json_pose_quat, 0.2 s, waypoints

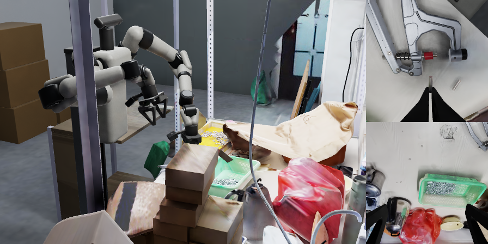R 305 -197 286, 31 -1 -95, 1 100 -1, 90. L 356 49 49, 1 -1 -100, -60 80 -1, 3. Camera 913 -1593 828, -32 88 -34, 94 34 0
{"right": {"position": [0.305, -0.197, 0.286], "rotation": [0.158, 0.005, 0.987, -0.004], "gripper": 0.090}, "left": {"position": [0.356, 0.049, 0.049], "rotation": [0.004, -0.317, 0.948, -0.004], "gripper": 0.003}}

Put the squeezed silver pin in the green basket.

{"right": {"gripper": 0.089}, "left": {"position": [0.381, 0.033, 0.062], "rotation": [0.006, -0.345, 0.939, -0.009], "gripper": 0.002}}
